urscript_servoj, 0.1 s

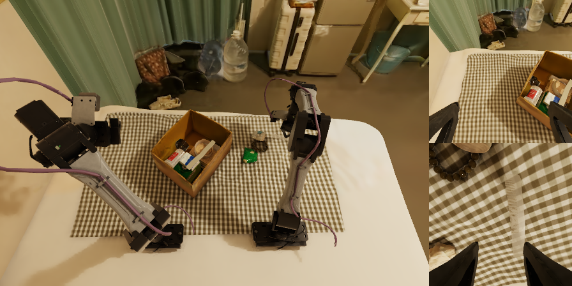R joints -13 130 112 -74 0 -75, 423 -330 94, -2 0 -100, 88 -47 -2, 46. L joints 50 66 106 -87 36 37, 208 319 441, 81 3 -59, 0 -100 -6, 90. Camera -195 -4 935, 56 1 -83, -1 -100 -2
servoj([-0.2308, 2.2698, 1.9582, -1.2861, 0.0069, -1.3161]) # right
rq_move(125) # right
servoj([0.8660, 1.1483, 1.8585, -1.5245, 0.6358, 0.6395]) # left
rq_move(0) # left

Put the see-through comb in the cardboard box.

servoj([-0.2532, 2.2937, 2.0037, -1.2875, 0.0081, -1.4101]) # right
rq_move(121) # right
